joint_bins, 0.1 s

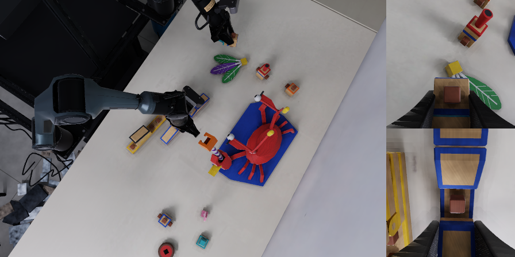R joints 44 122 -80 3 54 -40, 295 -34 38, 0 2 -100, 99 -16 0, 31. L joints -6 68 -17 -42 -4 11, 281 299 101, 70 4 -71, 35 -89 30, 31. Camera 453 -195 964, -12 18 -98, 84 55 0

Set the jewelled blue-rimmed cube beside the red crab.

128 128 128 128 128 128 0 127 137 124 143 116 123 0
